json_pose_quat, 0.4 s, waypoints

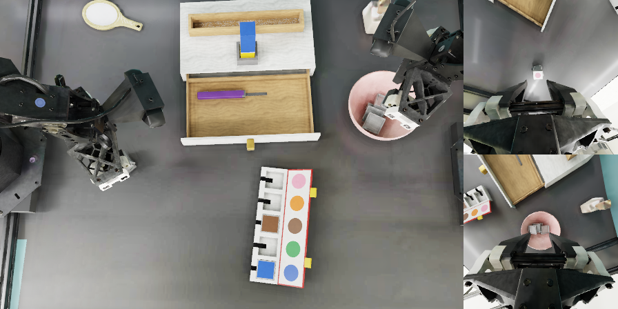R 117 -244 119, 14 27 -95, 89 -45 0, 44. L 6 228 99, 0 0 -100, -87 -49 0, 49. Camera -164 -9 804, 23 4 -97, 3 -100 -4
{"right": {"position": [0.117, -0.244, 0.119], "rotation": [0.082, -0.842, -0.517, -0.130], "gripper": 0.044}, "left": {"position": [0.006, 0.228, 0.099], "rotation": [0.001, 0.864, -0.503, 0.000], "gripper": 0.049}}

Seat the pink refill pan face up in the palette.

{"right": {"rotation": [0.082, -0.842, -0.518, -0.130], "gripper": 0.045}, "left": {"position": [0.004, 0.229, 0.056], "rotation": [-0.002, 0.867, -0.499, -0.001], "gripper": 0.050}}
